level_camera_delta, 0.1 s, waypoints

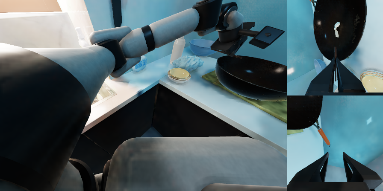R 596 75 157, 86 13 50, 4 -98 19, 41. L 366 134 376, 69 71 16, -63 69 -35, 5. Base. Camera 311, 0 72 70, 100 0 0

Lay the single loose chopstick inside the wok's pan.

R500500500500501500501 L517501498502504497495 B500500500
